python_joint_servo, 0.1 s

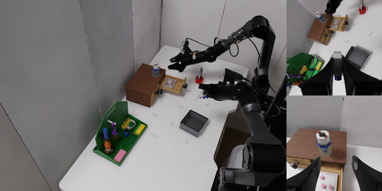R joints 13 100 -46 8 -24 -8, 456 -210 175, 88 17 -45, 19 -98 1, 59. L joints -68 65 -52 36 43 -14, 197 50 304, 60 -46 -65, -79 -42 -44, 14. Camera 95 842 1046, 32 -63 -71, -89 -45 0
right.servo_j([0.229, 1.743, -0.798, 0.132, -0.418, -0.131])
right.gripper.move(0.059)
left.servo_j([-1.192, 1.140, -0.911, 0.622, 0.742, -0.237])
left.gripper.move(0.014)

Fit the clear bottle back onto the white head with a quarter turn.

right.servo_j([0.252, 1.797, -0.841, 0.094, -0.451, -0.097])
right.gripper.move(0.060)
left.gripper.move(0.000)
